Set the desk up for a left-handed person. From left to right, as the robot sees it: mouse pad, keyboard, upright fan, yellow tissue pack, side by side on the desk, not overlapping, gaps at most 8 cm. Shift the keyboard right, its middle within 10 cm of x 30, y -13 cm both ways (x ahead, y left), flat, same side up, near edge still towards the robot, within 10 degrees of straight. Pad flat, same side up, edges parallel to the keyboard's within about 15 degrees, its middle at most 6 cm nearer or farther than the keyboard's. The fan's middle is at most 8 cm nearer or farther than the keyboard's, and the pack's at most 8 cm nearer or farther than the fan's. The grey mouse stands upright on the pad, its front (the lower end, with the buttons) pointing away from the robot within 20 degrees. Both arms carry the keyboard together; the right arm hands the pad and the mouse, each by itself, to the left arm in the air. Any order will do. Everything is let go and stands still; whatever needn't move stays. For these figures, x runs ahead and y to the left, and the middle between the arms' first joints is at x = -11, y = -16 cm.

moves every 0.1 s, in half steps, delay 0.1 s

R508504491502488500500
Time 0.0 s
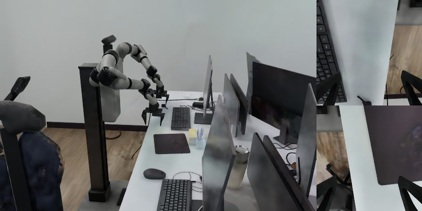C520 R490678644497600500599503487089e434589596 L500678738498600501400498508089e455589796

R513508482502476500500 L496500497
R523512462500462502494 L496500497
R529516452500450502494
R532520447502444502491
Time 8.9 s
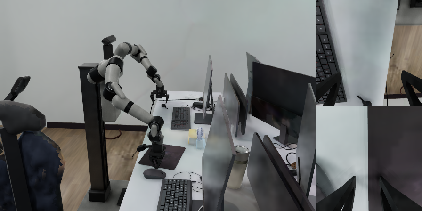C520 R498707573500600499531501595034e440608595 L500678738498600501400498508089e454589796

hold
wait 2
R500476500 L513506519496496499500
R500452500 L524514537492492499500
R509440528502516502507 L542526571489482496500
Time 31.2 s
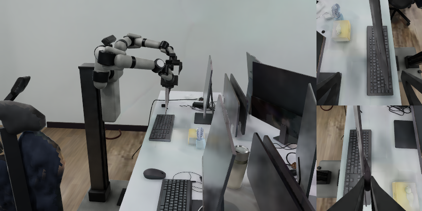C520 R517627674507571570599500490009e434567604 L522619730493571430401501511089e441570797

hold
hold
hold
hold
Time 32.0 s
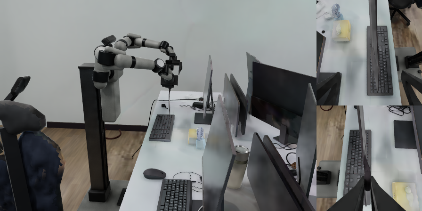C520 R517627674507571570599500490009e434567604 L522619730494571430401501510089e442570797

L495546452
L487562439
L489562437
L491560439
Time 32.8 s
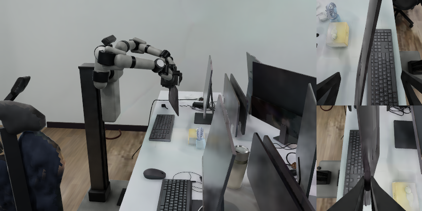C520 R517627674507571570599500490009e434567604 L522635714494571429400501509082e451578796

L497506495500502500460
L497506495502502500460
L497506495502500500461
L497504495500502500477
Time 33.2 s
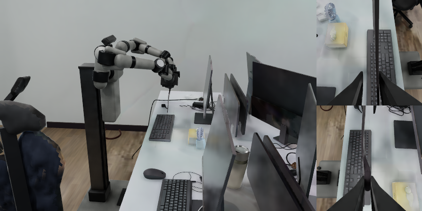C520 R517627674507571570599500490009e434567604 L521636713493570429400500510015e451578796

L497502495500502498494
L496502497500500500494
L496502497500500500494
hold
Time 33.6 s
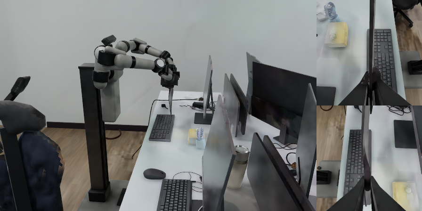C520 R517627674507571570599500490009e434567604 L521636713494571430400501510007e451578796

hold
hold
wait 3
R500500500500500500532
R500500500500500500532
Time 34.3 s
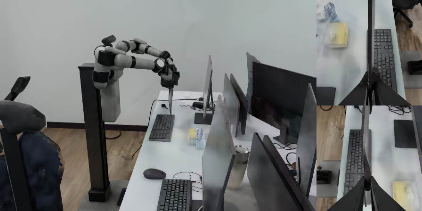C520 R517627674507571570599500490009e434567604 L521636713494571430400501510007e451578796

R500500500500500500525
R500502500500500500506 L504498501
hold
hold
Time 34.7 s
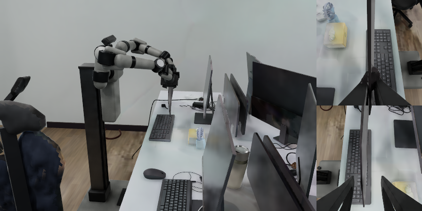C520 R517627674507571570599500489039e434567604 L521637713493571430401500510007e451578796

hold
R497484483
R496466467
R488456431502506498500 L511504518506500499494
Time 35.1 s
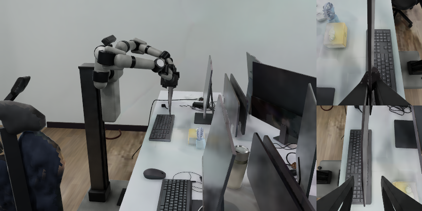C520 R516626673506571570600501490039e432566604 L521637713493571430401500510007e451578796

R487450404503512494500 L522508537513500498494
R477488382505528493512 L541514566521500498494
R469524379508538491512 L550512582525500498494
R460550377509544494514 L561516599531500498494
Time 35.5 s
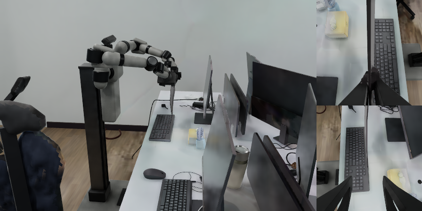C520 R513620654519568571598495478047e418564603 L526640721494577437400501510007e452579796

R459552379509544494509 L566518608535502496494
R459548379508544491513 L569518612535500496494
R459548381508542491509 L567516612535500498494
R459552379509542494513 L567518610535502498494
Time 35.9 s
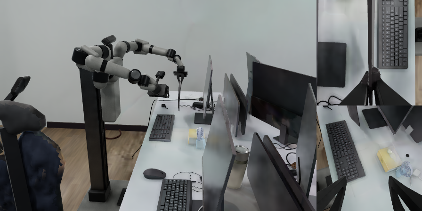C520 R506629631544561566586491451063e401564604 L540644744497591458400501509007e456580794

R460552375509544494509 L566520608535502498494
R460554377509544494513 L566520608533502498494
R459558381509544494509 L564524607533502498494
R460568385509542494513 L548528604531500499494
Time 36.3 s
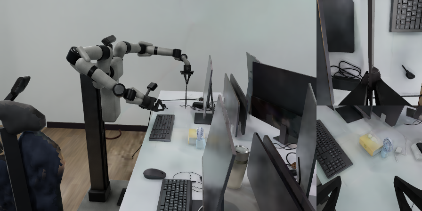C520 R499638607566553554567490427079e396565605 L554648768500598483400502510007e463584791

R459574389509540494509 L531532595529502499494
R460584395507538495505 L490540577518502499494
R464590406509536496500 L454544563509500498494
R467600415509534496500 L427544552503500494494
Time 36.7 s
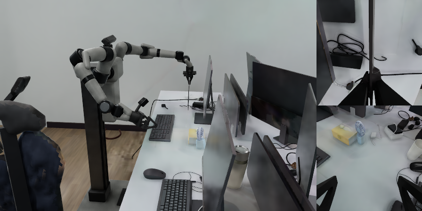C520 R492651583583545534542491410088e402569602 L558654786502600500401502510007e466587790

R468608419509532498500 L417542544499498494494
R467614425509530498500 L413534533498498489494
R469614425509530498500 L411530530499498486494
R469606433509526498500 L410532524499498484494
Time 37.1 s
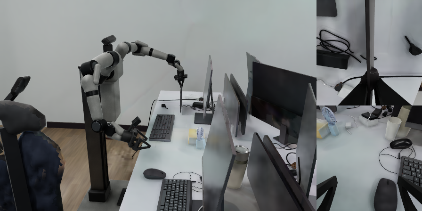C520 R486670564591539514518495402088e415582596 L542663792509600499401509511007e452582797

R474596442509524496500 L411534522499496482494
R477574459506518499500 L414542517499496482494
R482556476504510501500 L416552517497496481494
R492526490 L426554515498498479494
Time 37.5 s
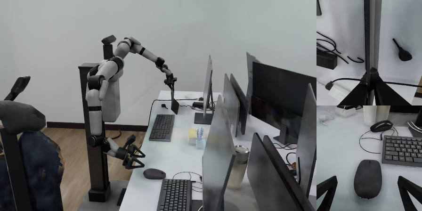C520 R482687553593536501501499400088e422599594 L525672795523597497403524510007e438575799

R497506493 L428558513500500480494
L440558507500502480494
L450558505499502482494
L458558505499500484494
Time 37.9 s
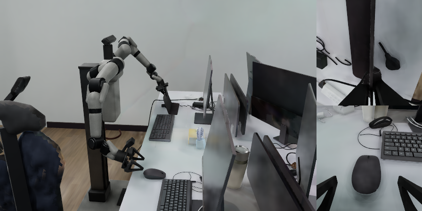C520 R481689552593536500500500400088e422601594 L513683797539592497408539509007e434575799

L460562505499500484494
L457570500498500491494
L466560498497500493494
L477534502501502494523
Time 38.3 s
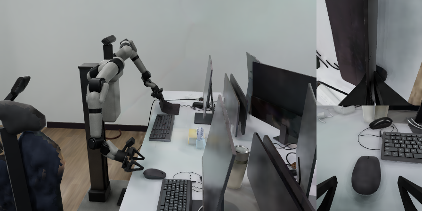C520 R481689552593536500501500400088e422601594 L506694797549587495413549508007e435579800

L467538504502502500523
L450540505501500504540
L455530510502500502528
L461500511502500511531
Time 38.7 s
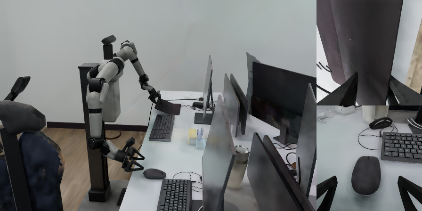C520 R481689552593536500501499400088e422601594 L501700797550586494414551508038e437582801

L461476511505500519518
L472436509506500534523
L484412501504502545515
L493416505503500537515
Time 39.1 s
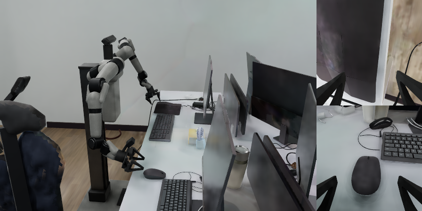C520 R481689552593536501501499400088e422601594 L492695798532595497406533510078e431575799

L501434508504498525508
L492472499501500514505
L495492495
L496498497
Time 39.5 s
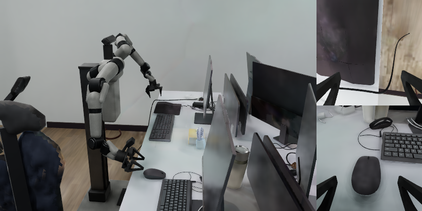C520 R481689552593536501501499400088e422601594 L492684800519598499402518510089e426568797

L496498499
L496498497
L496498497
L496500497
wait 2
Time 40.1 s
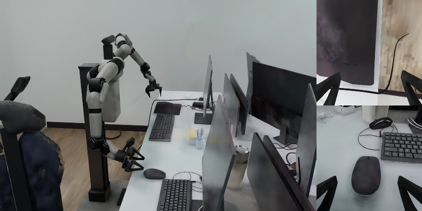C520 R481688552593536501501499400088e422601594 L492684799518598499402518510089e425568797

hold
R509520504
R519540506
R528558511
R526570515
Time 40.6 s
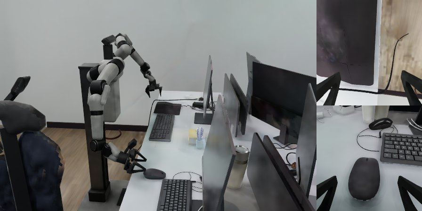C520 R484690551594535500501498400088e424604594 L491684799518598499402518510089e425568797

R521558510
R515550509
R511540506
R512536502
